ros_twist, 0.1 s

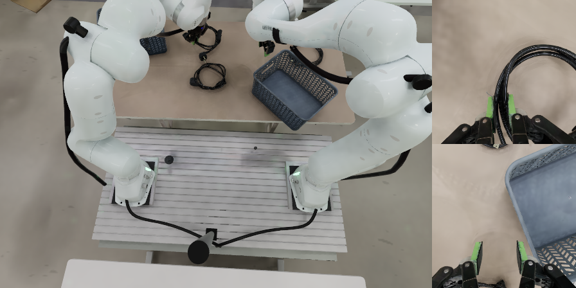R 496 -160 158, 7 -18 -98, -93 -37 0, 47. L 639 159 50, 21 17 -96, 62 -78 0, 19. Camera -232 20 933, 35 1 -94, 4 -100 0

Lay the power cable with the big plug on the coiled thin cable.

right_twist: {linear: {x: -0.024, y: 0.077, z: -0.020}, angular: {x: -0.04, y: -0.01, z: 0.28}}
right_gripper: {position: 0.046}
left_twist: {linear: {x: 0.006, y: 0.025, z: 0.127}, angular: {x: -0.05, y: 0.01, z: -0.08}}
left_gripper: {position: 0.000}
